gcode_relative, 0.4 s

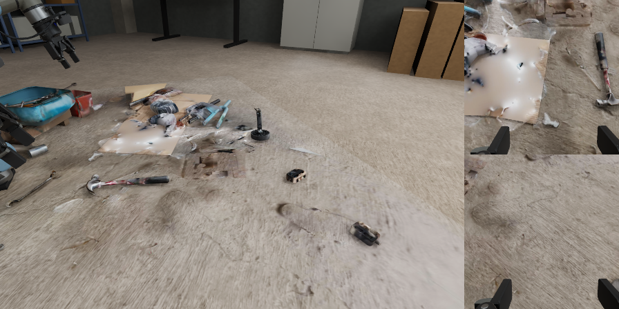R 378 -366 424, 48 0 -88, 3 -100 2, 88. L 406 374 431, 37 -9 -92, -31 -95 -4, 88. Camera 561 -932 688, 33 80 -50, 93 -38 0

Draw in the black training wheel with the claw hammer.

T2 G91 G1 X44.9 Y-13.6 Z-17.9 A-0.4 B7.2 C-24.1 S87.6
